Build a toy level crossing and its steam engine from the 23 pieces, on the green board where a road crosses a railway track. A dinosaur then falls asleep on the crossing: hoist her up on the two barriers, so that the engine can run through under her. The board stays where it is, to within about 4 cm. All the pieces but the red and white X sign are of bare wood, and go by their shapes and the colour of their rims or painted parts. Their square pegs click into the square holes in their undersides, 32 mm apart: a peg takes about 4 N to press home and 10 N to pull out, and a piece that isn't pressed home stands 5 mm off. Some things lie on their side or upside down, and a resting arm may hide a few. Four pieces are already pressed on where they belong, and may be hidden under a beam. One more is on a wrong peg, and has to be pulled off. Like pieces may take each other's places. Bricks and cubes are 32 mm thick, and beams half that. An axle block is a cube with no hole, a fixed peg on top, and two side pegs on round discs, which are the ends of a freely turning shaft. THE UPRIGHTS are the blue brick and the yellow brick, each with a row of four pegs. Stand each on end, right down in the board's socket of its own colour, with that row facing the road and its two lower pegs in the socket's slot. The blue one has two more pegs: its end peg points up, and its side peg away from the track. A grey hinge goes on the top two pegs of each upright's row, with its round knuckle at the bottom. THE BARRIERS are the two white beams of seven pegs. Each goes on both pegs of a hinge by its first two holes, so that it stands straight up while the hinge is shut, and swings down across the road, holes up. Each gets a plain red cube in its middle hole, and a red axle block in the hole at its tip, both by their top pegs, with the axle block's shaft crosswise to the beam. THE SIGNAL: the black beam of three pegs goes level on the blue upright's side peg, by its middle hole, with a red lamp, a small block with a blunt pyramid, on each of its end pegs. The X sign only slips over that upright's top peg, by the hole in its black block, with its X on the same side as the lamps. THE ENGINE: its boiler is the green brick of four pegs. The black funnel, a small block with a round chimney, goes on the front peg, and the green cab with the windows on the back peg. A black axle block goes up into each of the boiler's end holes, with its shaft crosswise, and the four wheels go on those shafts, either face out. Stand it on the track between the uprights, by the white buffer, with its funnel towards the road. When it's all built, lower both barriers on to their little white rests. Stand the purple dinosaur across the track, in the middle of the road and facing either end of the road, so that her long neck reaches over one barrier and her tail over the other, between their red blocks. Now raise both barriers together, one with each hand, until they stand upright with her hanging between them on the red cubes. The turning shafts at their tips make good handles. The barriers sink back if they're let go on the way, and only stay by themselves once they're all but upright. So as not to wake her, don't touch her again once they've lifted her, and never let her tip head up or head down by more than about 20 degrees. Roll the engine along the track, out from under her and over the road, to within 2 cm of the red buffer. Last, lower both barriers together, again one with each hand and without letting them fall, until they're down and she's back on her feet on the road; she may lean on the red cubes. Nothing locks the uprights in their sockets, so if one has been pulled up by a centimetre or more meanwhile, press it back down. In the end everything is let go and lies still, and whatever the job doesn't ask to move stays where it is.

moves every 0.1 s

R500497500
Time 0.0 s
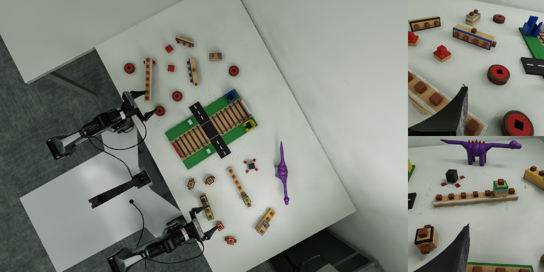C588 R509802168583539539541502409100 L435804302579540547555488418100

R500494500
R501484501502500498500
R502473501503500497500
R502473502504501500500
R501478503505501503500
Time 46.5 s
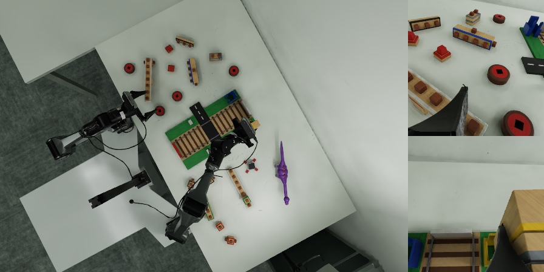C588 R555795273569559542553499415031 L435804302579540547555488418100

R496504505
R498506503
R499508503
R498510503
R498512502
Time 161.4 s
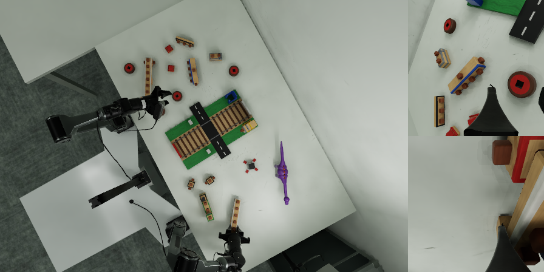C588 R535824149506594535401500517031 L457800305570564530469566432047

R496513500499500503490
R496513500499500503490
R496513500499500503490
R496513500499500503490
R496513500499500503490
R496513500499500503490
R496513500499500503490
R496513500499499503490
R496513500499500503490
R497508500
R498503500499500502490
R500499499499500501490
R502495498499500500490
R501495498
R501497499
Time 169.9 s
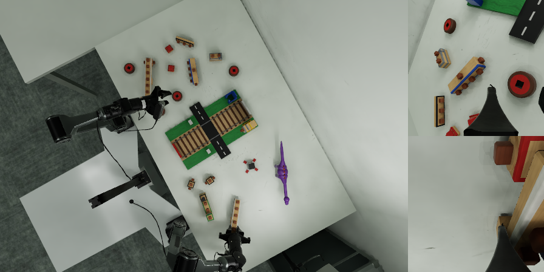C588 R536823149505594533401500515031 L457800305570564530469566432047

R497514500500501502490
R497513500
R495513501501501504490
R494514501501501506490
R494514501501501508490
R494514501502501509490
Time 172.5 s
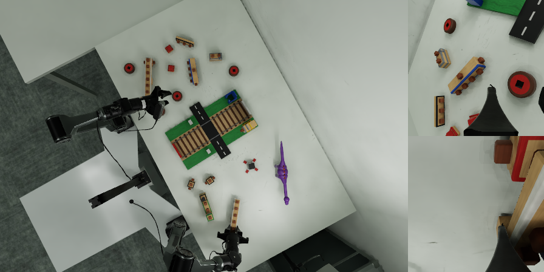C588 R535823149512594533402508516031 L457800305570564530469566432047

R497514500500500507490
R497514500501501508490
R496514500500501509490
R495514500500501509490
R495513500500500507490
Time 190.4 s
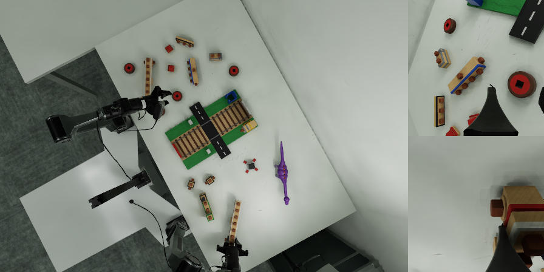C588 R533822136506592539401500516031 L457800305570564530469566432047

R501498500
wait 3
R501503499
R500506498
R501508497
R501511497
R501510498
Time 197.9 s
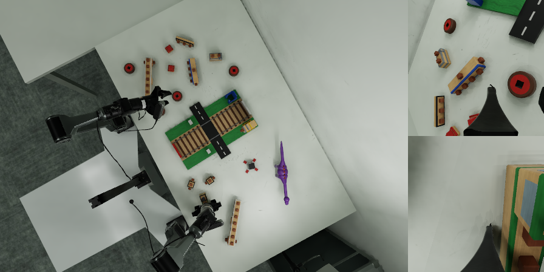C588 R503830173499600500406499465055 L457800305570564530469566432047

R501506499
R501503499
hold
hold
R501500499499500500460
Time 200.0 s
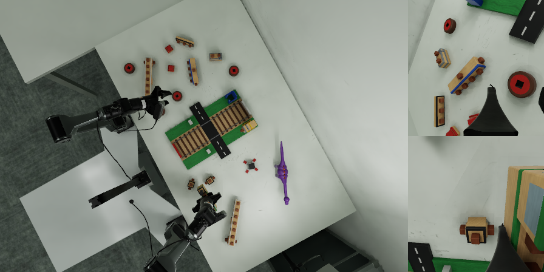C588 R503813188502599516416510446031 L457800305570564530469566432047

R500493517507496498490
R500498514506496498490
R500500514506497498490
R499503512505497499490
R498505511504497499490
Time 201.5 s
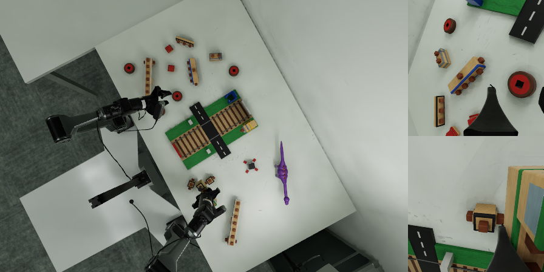C588 R503815194503597524420517443031 L457800305570564530469566432047

R501498501
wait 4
R507502500
R513504500
R520509500
R523512500500502500490
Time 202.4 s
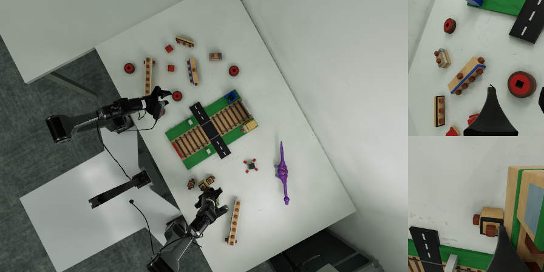C588 R507816194504597524420517442031 L457800305570564530469566432047

R523513500
R521513500
R516512499
R512512499500501501490
R507508499
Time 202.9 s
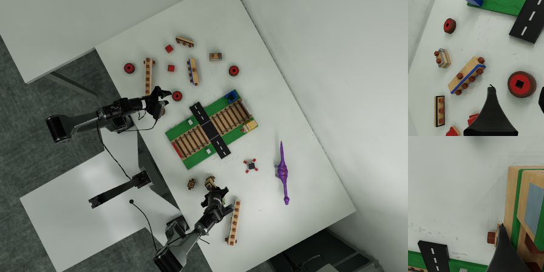C588 R513820194504597525419518444031 L457800305570564530469566432047

R504505499
R502503499
R501502499
R501504500
R500506501
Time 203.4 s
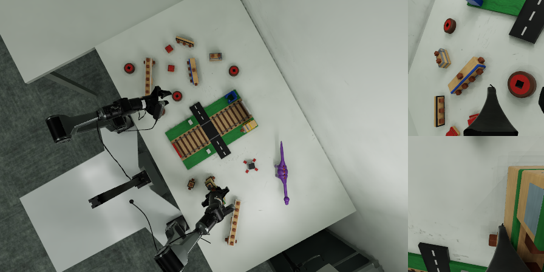C588 R514821195504597525419517444031 L457800305570564530469566432047

R500507501
R499508500
R498506499
R497505499
R497505499
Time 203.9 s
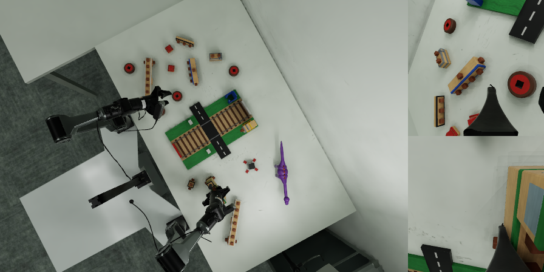C588 R515822195504597526419518445031 L457800305570564530469566432047

R498504500
R498504501
R498503502
R499503503
R499504503
R498504502
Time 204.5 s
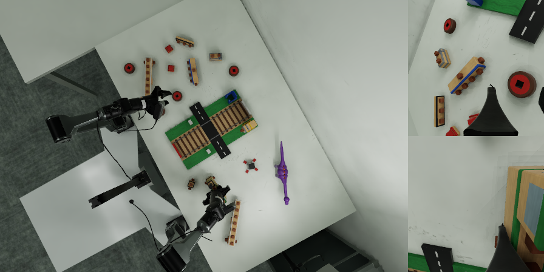C588 R515822196504597526419519444031 L457800305570564530469566432047

R498504501
R497504500497501502490
R496504499495501502490
R495504498494501503490
R495504496493500503490
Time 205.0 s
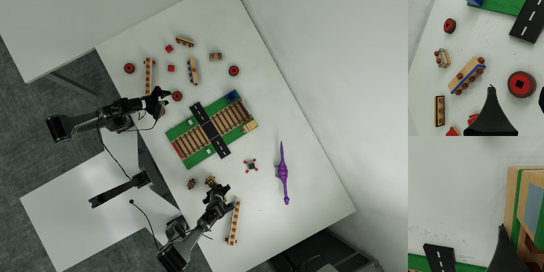C588 R515821197504597524418517445031 L457800305570564530469566432047

R495504495492499503490
R495504495492499503490
R496503495492500503490
R496503495492500503490
R496503495492500503490
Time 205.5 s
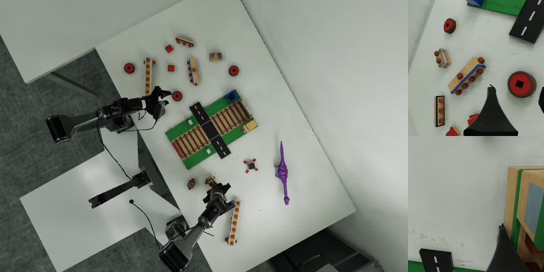C588 R515821198503598517418512444031 L457800305570564530469566432047

R496503495492500502490
R496503495491500502490
R496503495491500503490
R496503494490500503490
R496503494490500503490
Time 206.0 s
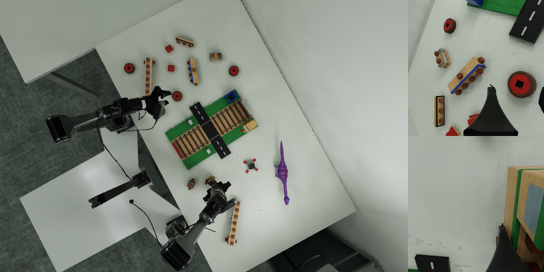C588 R515821198502600510418507443031 L457800305570564530469566432047

R496503493490500503490
R496503493491500503490
R496503493492500502490
R496503493494499502490
R496504493495499501490
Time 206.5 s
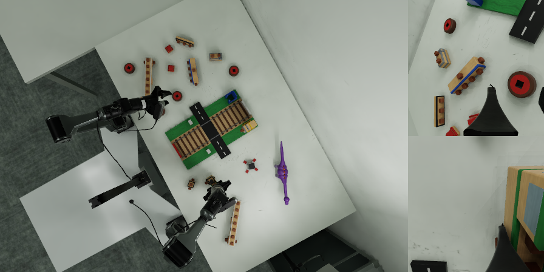C588 R515820198501600504418503443031 L457800305570564530469566432047

R496504493496499501490
R496504493496500502490
R496504493496500502490
R497503494497500502490
R497503494497499501490
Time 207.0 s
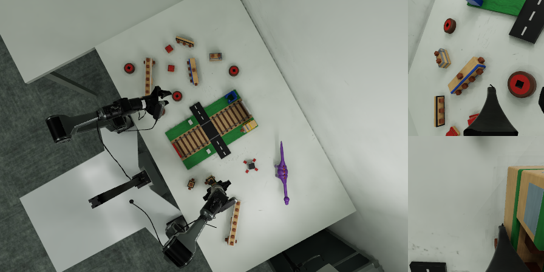C588 R515820198500600503418502443031 L457800305570564530469566432047

R498503495
R498503495
R498503495
R498503496
R497503496
R497503496
R498503496
R498503496
R497503496
R497503496
R497503496
R498497497
R499492497
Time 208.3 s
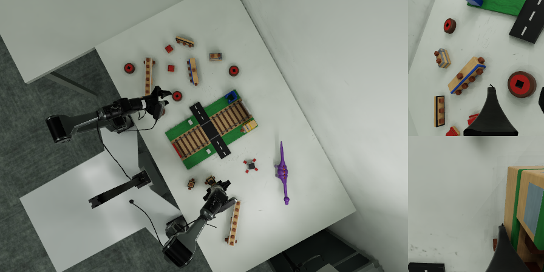C588 R514820197500600501418500443031 L457800305570564530469566432047

R499490498500500501490
R500488503504500499490
R498488506508500497490
R495487506511501496490
R493486507513502496490
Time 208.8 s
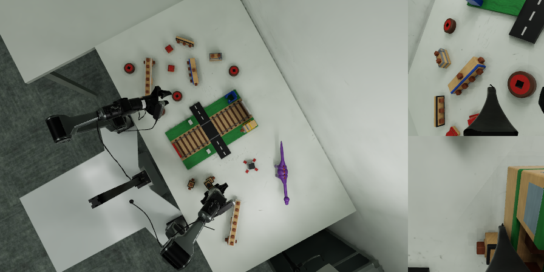C588 R510819193497600498419497441031 L457800305570564530469566432047

R493486511515502495490
R494486512517502495490
R495485513517502495490
R499487513514502495490
R500487513513502495490
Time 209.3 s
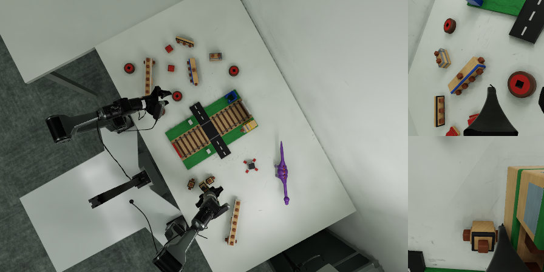C588 R505818192498600508419503441031 L457800305570564530469566432047

R501487513513502495490
R500486513513502495490
R500486513513503495490
R500486513513503495490
R500486513514503495490
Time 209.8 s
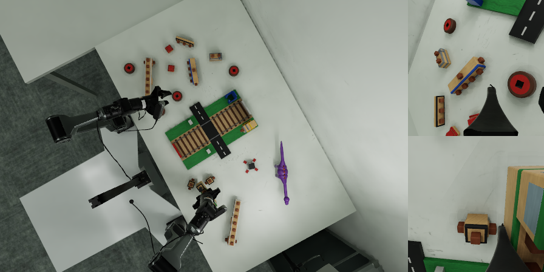C588 R502817191499599515419508441031 L457800305570564530469566432047

R502487513512502495490
R505488513510502495490
R508488513509502495490
R508488514509502495490
R508489514509503495490
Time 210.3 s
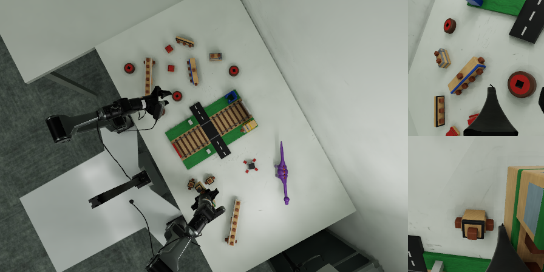C588 R501816192500598518420511442031 L457800305570564530469566432047

R508489513508503496490
R507491511506502497490
R505494507504501498490
R504495505503501498490
R503496503
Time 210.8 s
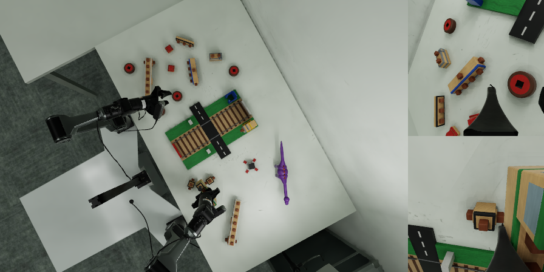C588 R502814194503597524419517444031 L457800305570564530469566432047

R502498501
hold
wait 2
R510505500
R520510499
R526515499
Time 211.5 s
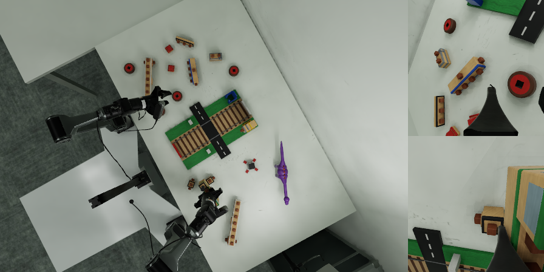C588 R507815194504597525418518445031 L457800305570564530469566432047

R525517498
R516513499
R511512499
R509513498498500501490
R506511498
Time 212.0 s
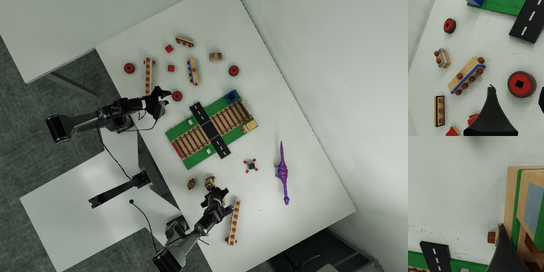C588 R513820194504597525418518445031 L457800305570564530469566432047

R503507499
R500504499
R499504499
R499506500
R498508501499499500490
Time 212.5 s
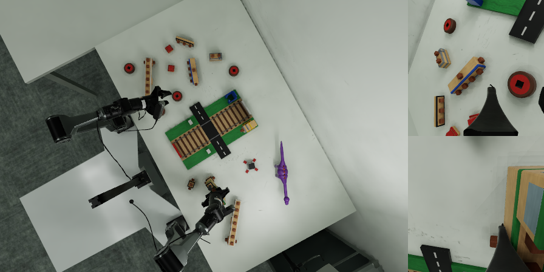C588 R514821194505597525418518446031 L457800305570564530469566432047

R498508501
R497508500
R495508499
R494507498
R495505500
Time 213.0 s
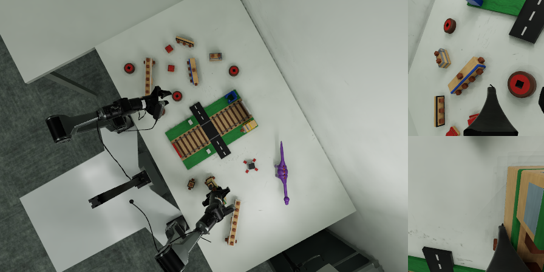C588 R515822195506597525418519446031 L457800305570564530469566432047

R496505501
R496505502
R497504503
R497504504
R498504505
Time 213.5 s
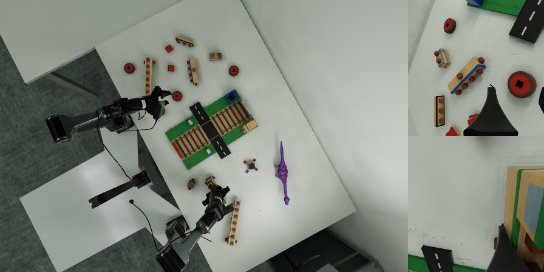C588 R515822196506597525419519445031 L457800305570564530469566432047

R497504503
R497505501
R496505499497500502490
R495505499495500503490
R494504499494500503490
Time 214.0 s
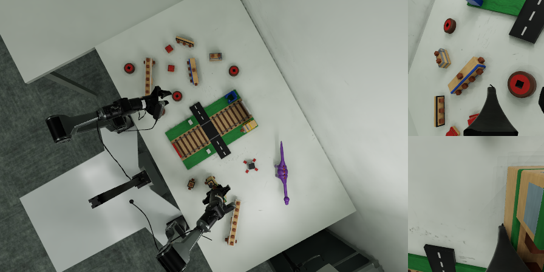C588 R515821197506597524418518446031 L457800305570564530469566432047

R494504497493499503490
R494504496492499503490
R494504496492499504490
R495504496492499503490
R495504495492499503490
